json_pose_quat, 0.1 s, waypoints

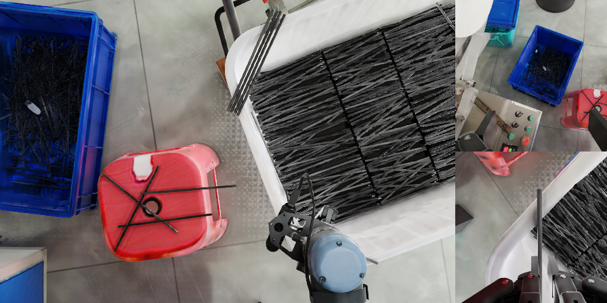R 274 -434 546, -1 0 -100, 72 -70 0, 11. L 381 273 1125, 50 0 -87, -3 -100 -1, 88. Camera 460 -351 1596, 2 2 -100, -34 -94 -2
{"right": {"position": [0.274, -0.434, 0.546], "rotation": [0.001, 0.921, 0.390, -0.004], "gripper": 0.011}, "left": {"position": [0.381, 0.273, 1.125], "rotation": [0.002, -0.966, 0.017, -0.260], "gripper": 0.088}}

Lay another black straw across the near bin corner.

{"right": {"position": [0.355, -0.357, 0.566]}}
